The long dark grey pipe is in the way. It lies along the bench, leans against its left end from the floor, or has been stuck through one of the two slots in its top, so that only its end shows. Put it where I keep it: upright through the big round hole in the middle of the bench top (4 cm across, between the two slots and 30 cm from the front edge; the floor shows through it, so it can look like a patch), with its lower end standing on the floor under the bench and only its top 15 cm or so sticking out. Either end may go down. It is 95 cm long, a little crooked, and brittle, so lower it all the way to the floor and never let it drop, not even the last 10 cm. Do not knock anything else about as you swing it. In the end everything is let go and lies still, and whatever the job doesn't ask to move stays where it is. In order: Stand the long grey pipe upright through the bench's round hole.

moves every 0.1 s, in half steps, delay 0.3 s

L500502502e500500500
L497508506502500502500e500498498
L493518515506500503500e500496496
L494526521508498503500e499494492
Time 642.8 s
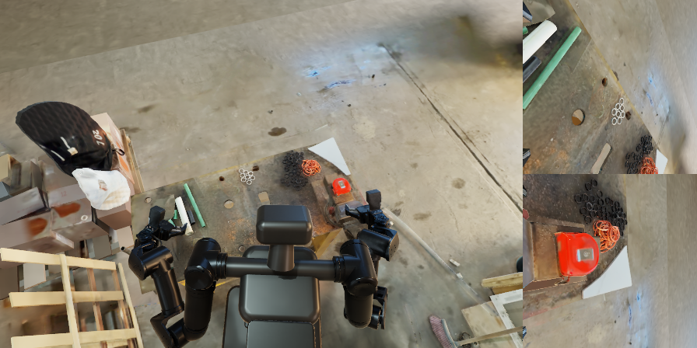C560 R599804386485560578598498521107e584797275 L408803369535559572589502454107e433789262

L492534525510496501500e499494490
L492538527514496501500e499492488
L488544527516492501500e499490486
L486546525518488500500e501488484
L484546522522484498500e501488484
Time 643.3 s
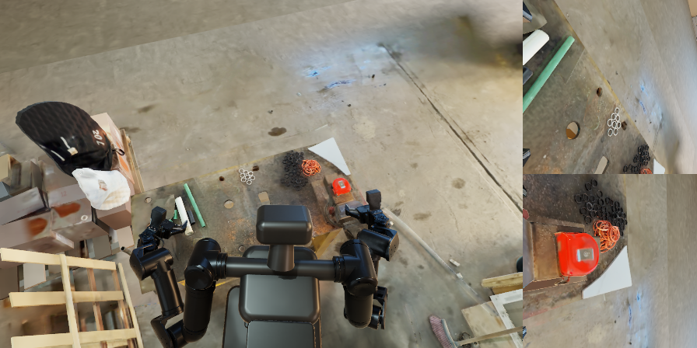C560 R599804386485560578598498521107e584797275 L406808375531552579590510458107e433787260

L477544514524478496500e500486482
L470546503524472494500e498486482
L461544491524468494500e498486482
L452544476523462492500e498486482
L442542459521458490500e498484482
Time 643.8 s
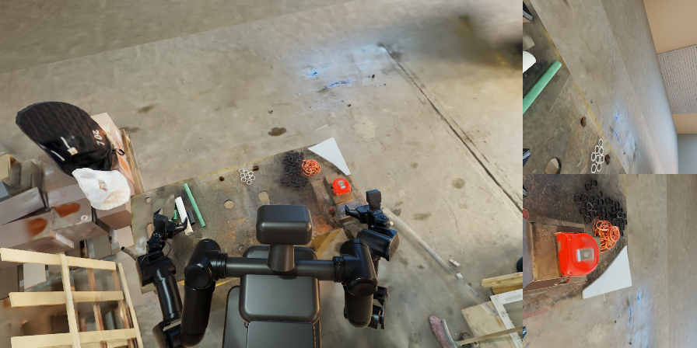C560 R599804386485560578598498521107e584797275 L398817381512529595597517482107e433784256

L434544440519454490500e500484482
L427544422517452492500e500484482
L425544406513450493500e500484482
L424540392511450493500e500484482
L430534384510450495500e501484484
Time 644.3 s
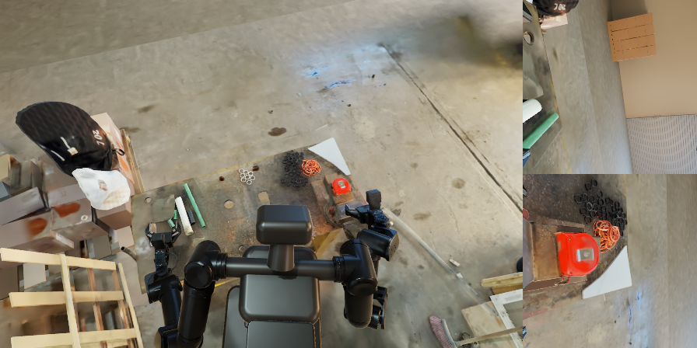C560 R599804386485560578598498521107e584797275 L382824371477510597597511522107e433781253

L437532381506454497500e499486486
L448526388506460497500e499488488
L457522395504464500500e499490490
L468516412502470500500e499492492
L478510434500480500500e499492492
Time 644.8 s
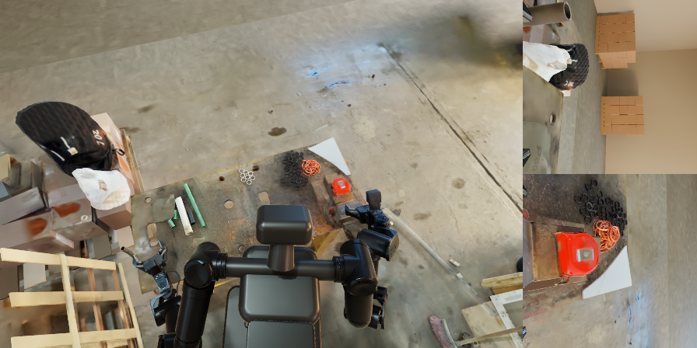C560 R599804386485560578598498521107e584797275 L364830342438502578578503562107e433778249

L489506461500490500500e500494496
L494504482e500498498
L500502496
hold
hold
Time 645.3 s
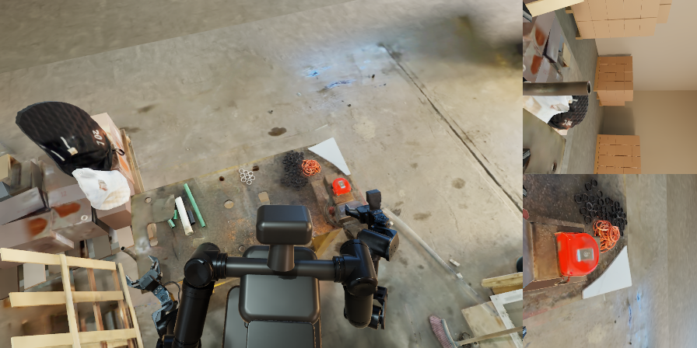C560 R599804386485560578598498521107e584797275 L358832328426500567567502574107e432777248

hold
L479506518498500498500e483504510
L435514560495500492500e443508535
L402512599493500491500e411508556
L420498595495502494500e422506553
L466496551e464502527
L493502513
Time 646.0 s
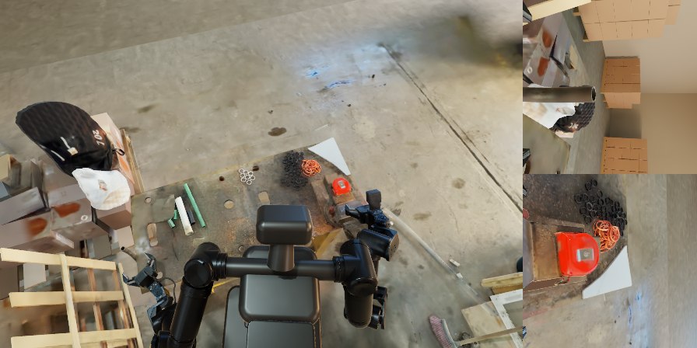C560 R599804386485560578598498521107e584797275 L347835337425507566567502575107e427777251

L500504500
hold
hold
L500500500500500500460
L500500500500500500460
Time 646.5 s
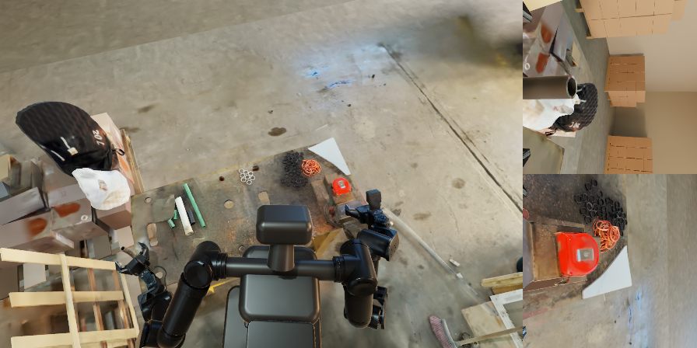C560 R599804386485560578598498521107e584797275 L343834344426508567567502574107e419778257

L500500500500500500460
L500500500500500500460
L500500500500500500460
L500500500500500500460
L500500500500500500461
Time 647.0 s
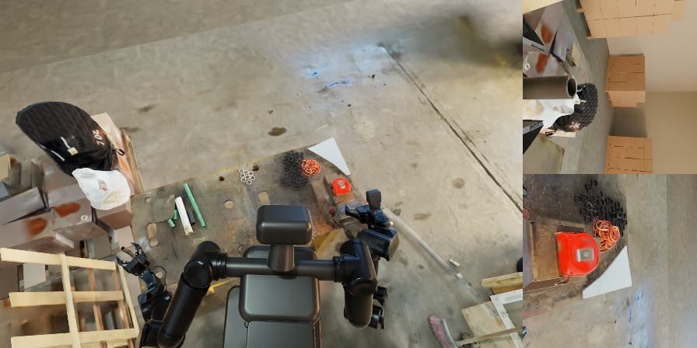C560 R599804386485560578598498521107e584797275 L343834344426508567567502574056e419778257

L500500500500500500474
L500500500500500500481
L500498500500500500481
L500498500500500500481
hold
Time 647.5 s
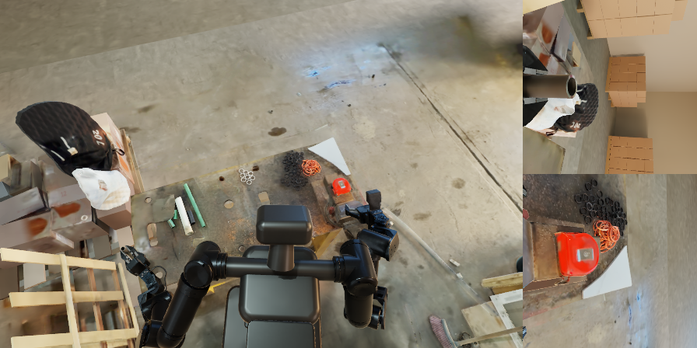C560 R599804386485560578598498521107e584797275 L343835344426508567567502574020e419778257

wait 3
L496488498
L492478499
L488470497502500498490
L490470497
L492472497
L486476495
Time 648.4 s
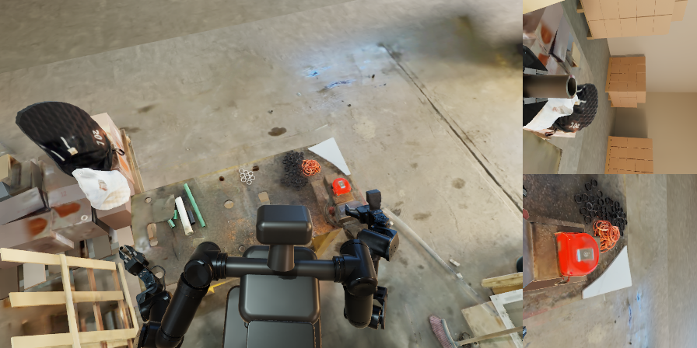C560 R599804386485560578598498521107e584797275 L341831343426508567567501574020e418775255

L481478494500500498490
L479478494
L479478494500502498490
L479480492
L483482493502500498490
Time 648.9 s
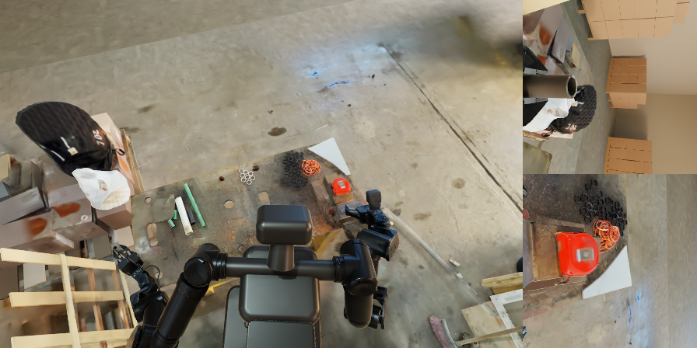C560 R599804386485560578598498521107e584797275 L337825342426509567567499574020e415770252

L492490497
hold
hold
hold
L497500508e494502505
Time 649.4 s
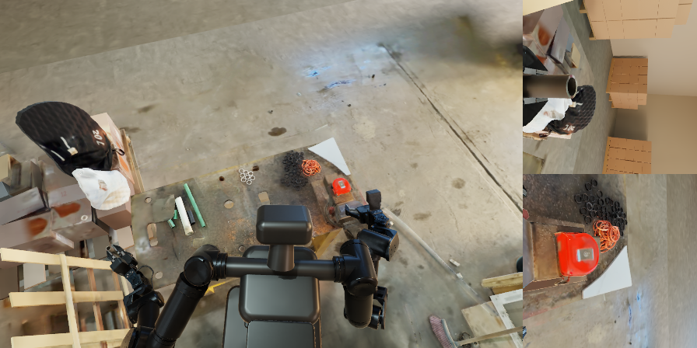C560 R599804386485560578598498521107e584797275 L334822341426510567567498574020e413768252

L484502527500498498490e486506519
L467504553500494496490e469514539
L451498583500492496490e455518560
L437486610502490496490e445518581
L423466631502488496490e437512600
L412438646502486498490e430500617
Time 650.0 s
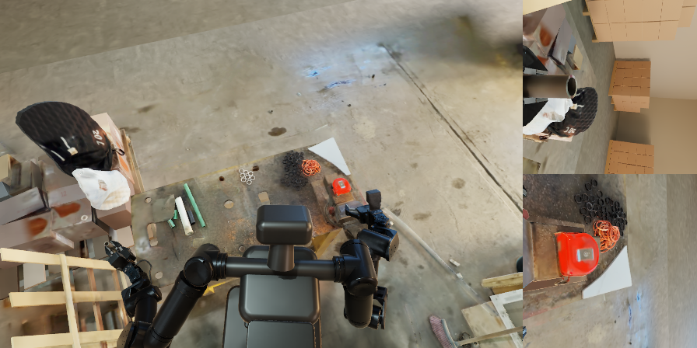C560 R599804386485560578598498521107e584797275 L328823350424513564564497577020e408769260

L401400653504482500490e429484629
L395362652504480502490e430462635
L392318638506476503490e434438634
L391274612508470505490e441414626
L397236579510466505490e450390613
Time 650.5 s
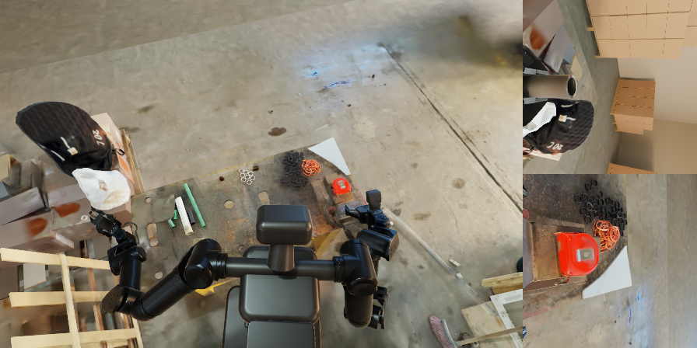C560 R599804386485560578598498521107e584797275 L305806383415516551551495586020e392765285

L407206536514464503490e462370592
L418186485516462503490e474356565
L454302476512478503490e487412531
L465304447512476503490e495410516
L467282397513466493490e501384506
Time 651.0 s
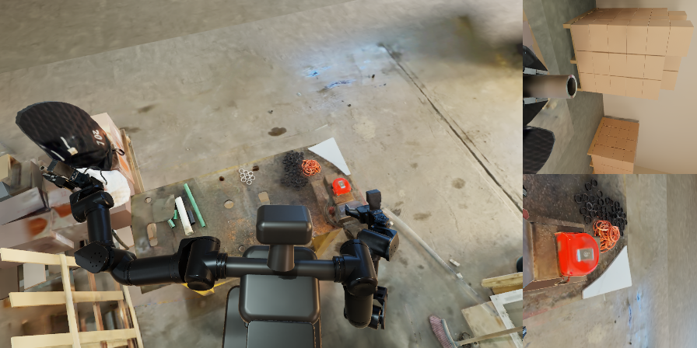C560 R599804386485560578598498521107e584797275 L281743398404513524523488597020e381741310

L479302424514476503490e502410502
L491322400518476498490e507412487
L495326348515468491490e513398469
L499336380516478501490e512420473
L507368375516480499490e515434467
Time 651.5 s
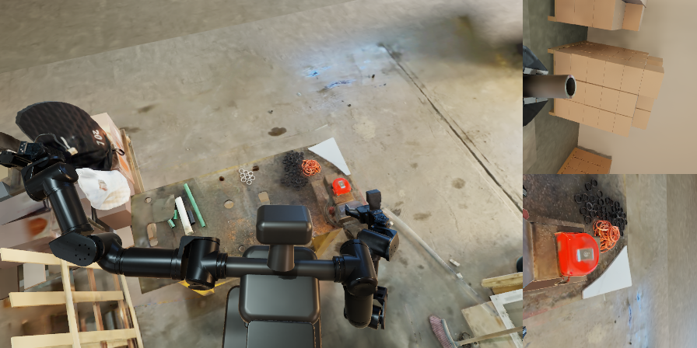C560 R599804386485560578598498521107e584797275 L275702381401515505502480598019e380716312

L515388346515476489490e518432456
L526350313522474494490e527420443
L528390341520480494490e524442448
L522436380514484495490e517464460
L512466429508492497490e510480475
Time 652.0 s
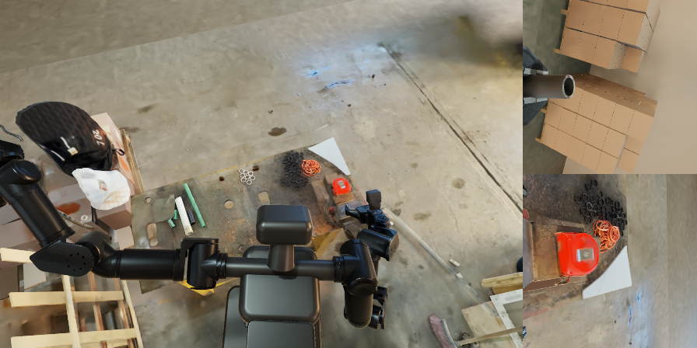C560 R599804386485560578598498521107e584797275 L279661344403519486480466592019e384699304

L503490468e503494490
L499502490
L498502496
hold
hold
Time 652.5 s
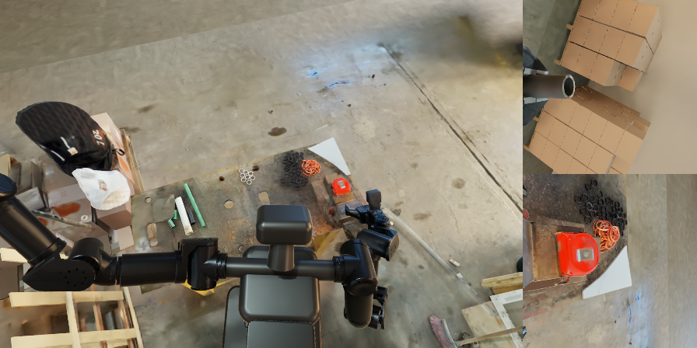C560 R599804386485560578598498521107e584797275 L282653328404522481474461588019e387692298

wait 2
L505492510502504500490e502496502
L524470542502518502490e508486501
L554436588503536506490e516472503
L594402632505556512490e525458506
L642378676503572516490e535448511
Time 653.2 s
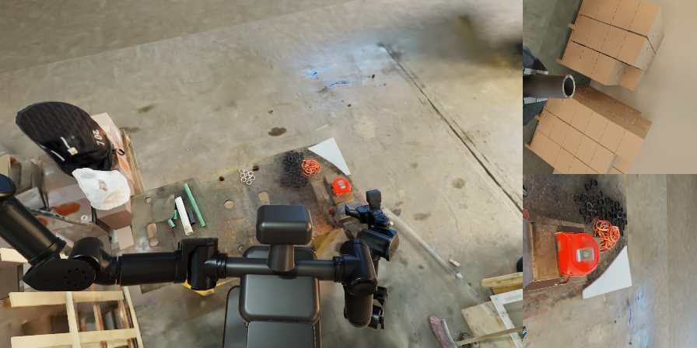C560 R599804386485560578598498521107e584797275 L283651331404523487478460589019e388689298

L699370707500586520490e544440518
L636420631497554514490e527462514
L674428633495560514490e532462519
L769426681491590517490e545452532
L716436632495566516490e536462525
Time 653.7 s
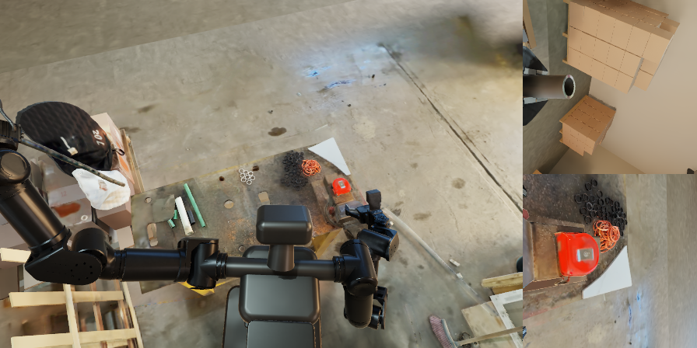C560 R599804386485560578598498521107e584797275 L318625370410511543535459584019e395679301

L731464612491564517490e537466529
L816486625483590516490e546462540
L751484586487566515490e541468531
L731508552487560513490e535478531
L774530538483576512490e535480535
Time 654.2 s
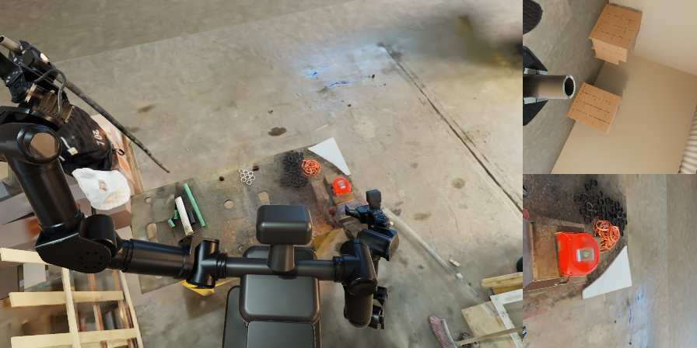C560 R599804386485560578598498521107e584797275 L383613405460508591587471541019e404671307

L709520524489554511490e530482525
L661528504489542509490e526488524
L658532492487546507490e524490524
L638526490489538507490e524490522
L548512498496514502490e509498509
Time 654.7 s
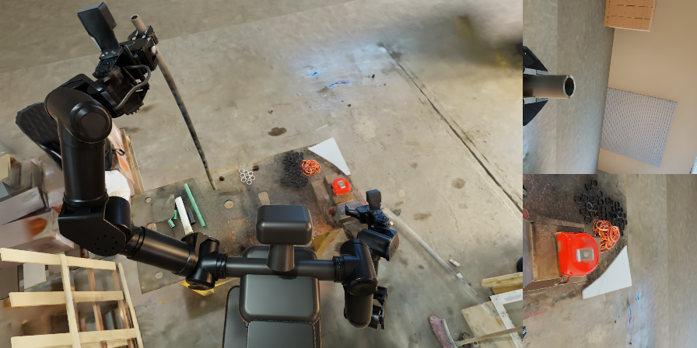C560 R599804386485560578598498521107e584797275 L435617412506517598598482497019e413665314

L502502502
L494500503
L494500501
L494500501
L494500501
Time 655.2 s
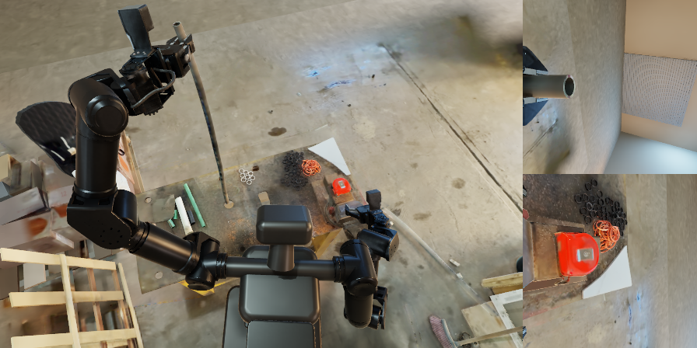C560 R599804386485560578598498521107e584797275 L454620411523522595597484480019e416663317

L496500500
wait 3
L500512500
L500524500
L500532500502500500490
L502532500
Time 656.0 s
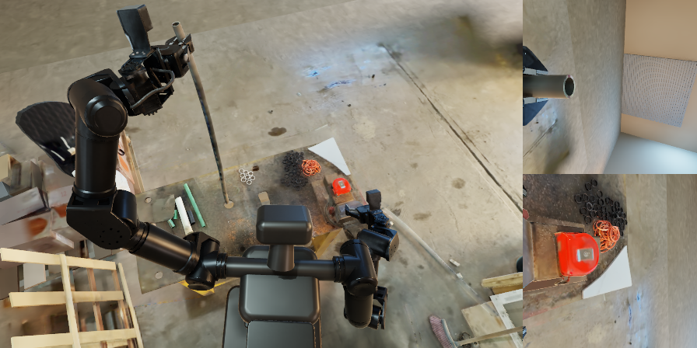C560 R599804386485560578598498521107e584797275 L453622411522521595597484481019e413665316

L502532498
L502520498
L500520498
L500524500
L500530500
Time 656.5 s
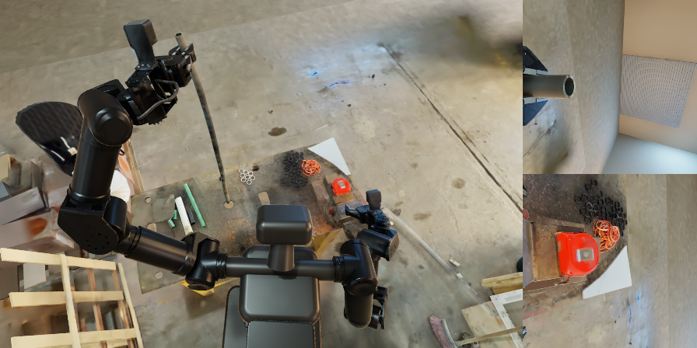C560 R599804386485560578598498521107e584797275 L453628411522521595597484481019e406669315

L502532500
L500532500
L500530500
L500530500
L502526500
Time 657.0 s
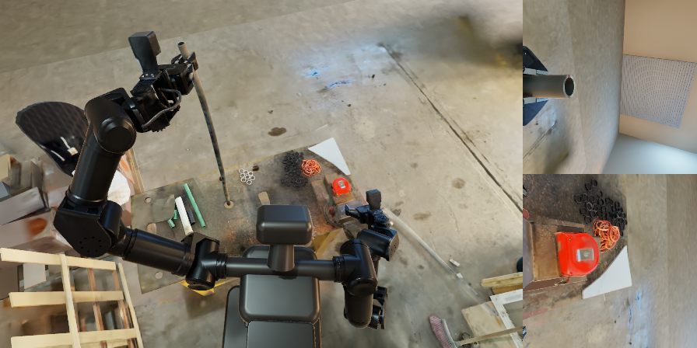C560 R599804386485560578598498521107e584797275 L453635411522520595597484481019e401674314

L500526500
L500528500
L498530500e479526508
L500532500
L502532502
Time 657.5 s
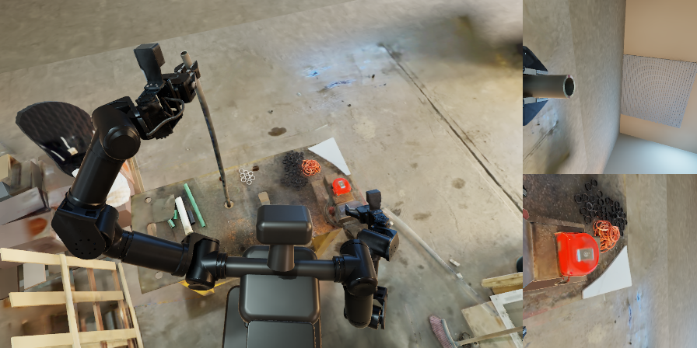C560 R599804386485560578598498521107e584797275 L453641411522520595597484481019e397678314

L502532502
L500530502
L500528502
L500528502
L500530502
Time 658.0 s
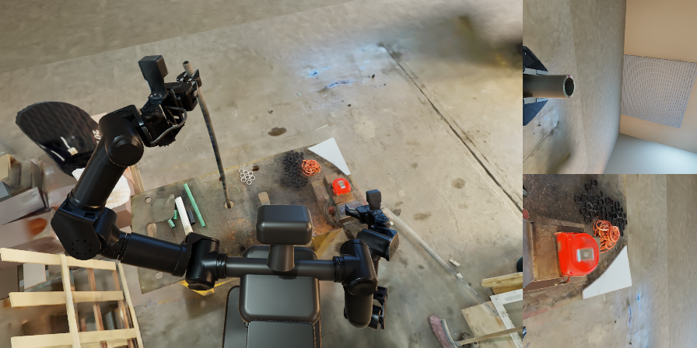C560 R599804386485560578598498521107e584797275 L452649411522520595597484481019e392685315

L500532502
L500534502
L500534502
L500534502
L500532502
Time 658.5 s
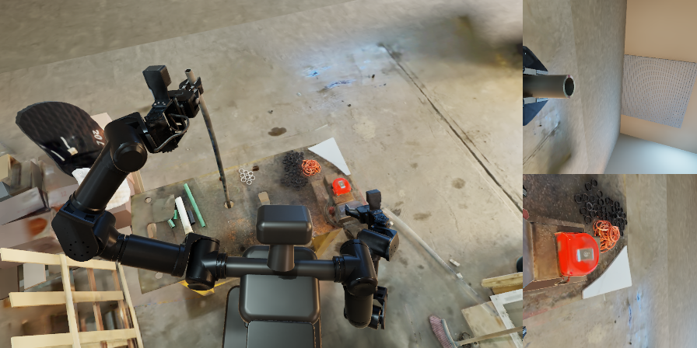C560 R599804386485560578598498521107e584797275 L452656411522520595597484481019e390689314

L500528502
L500528502
L500530500
L500534500
L500534502
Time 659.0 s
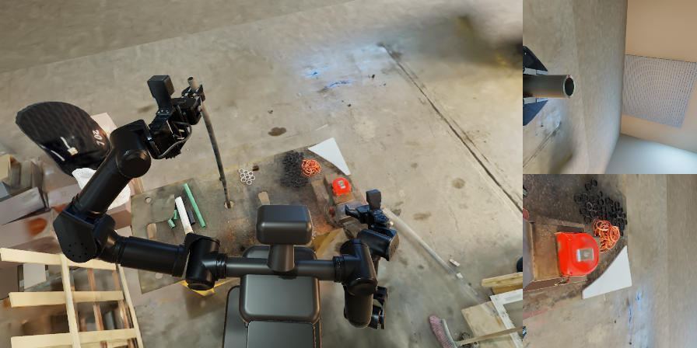C560 R599804386485560578598498521107e584797275 L452662412522520595597484481019e387694314

L500534502
L500534500
L500532500
L500528502
L500528502
